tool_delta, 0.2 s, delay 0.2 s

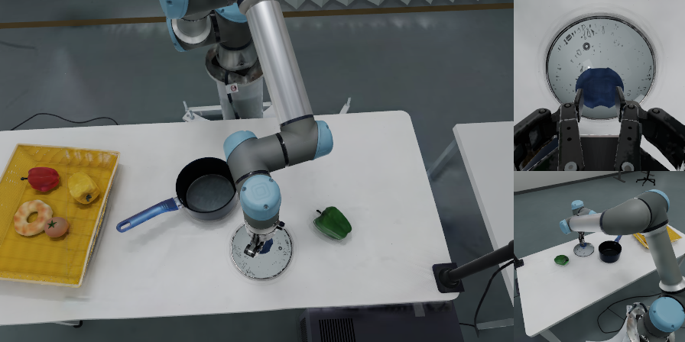R -5 941 274, 0 100 1, -46 0 -89, 40. Camera 1022, -2 89 45, 100 2 0

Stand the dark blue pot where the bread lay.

R470481485499501500499
